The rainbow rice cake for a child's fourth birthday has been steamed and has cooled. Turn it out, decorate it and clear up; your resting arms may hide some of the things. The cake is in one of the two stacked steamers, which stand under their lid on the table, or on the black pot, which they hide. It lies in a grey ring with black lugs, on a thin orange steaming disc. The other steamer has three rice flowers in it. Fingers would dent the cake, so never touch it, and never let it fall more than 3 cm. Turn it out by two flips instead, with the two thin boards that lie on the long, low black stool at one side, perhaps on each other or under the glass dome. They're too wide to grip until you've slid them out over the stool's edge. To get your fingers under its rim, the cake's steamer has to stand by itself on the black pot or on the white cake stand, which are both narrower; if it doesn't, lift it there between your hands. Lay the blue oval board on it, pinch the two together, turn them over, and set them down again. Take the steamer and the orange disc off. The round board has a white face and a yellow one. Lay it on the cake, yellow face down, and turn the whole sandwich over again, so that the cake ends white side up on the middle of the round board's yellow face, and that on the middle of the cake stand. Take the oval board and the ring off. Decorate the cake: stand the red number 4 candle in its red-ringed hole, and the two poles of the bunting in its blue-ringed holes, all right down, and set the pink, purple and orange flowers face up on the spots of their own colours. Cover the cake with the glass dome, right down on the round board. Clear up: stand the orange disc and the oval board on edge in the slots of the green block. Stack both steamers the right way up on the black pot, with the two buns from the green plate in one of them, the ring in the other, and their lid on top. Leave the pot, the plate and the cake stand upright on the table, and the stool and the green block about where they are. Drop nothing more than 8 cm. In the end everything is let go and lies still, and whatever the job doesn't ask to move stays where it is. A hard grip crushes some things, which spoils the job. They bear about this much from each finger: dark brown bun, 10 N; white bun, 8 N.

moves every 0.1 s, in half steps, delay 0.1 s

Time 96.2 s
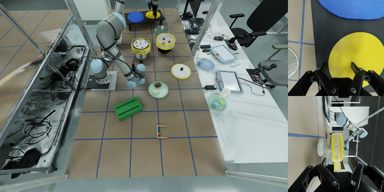C561 R488717492498500600500400500088 L532725703499600508481492598088

L492502540
L492502546
L490502548
L490502550
L500500500
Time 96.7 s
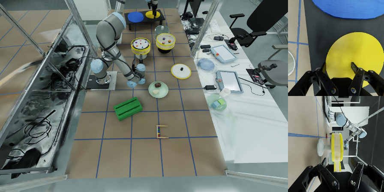C561 R488717492498500600500400500088 L532725707499600508481492598088

hold
L502500490
L502500490
L502500490
L502500494
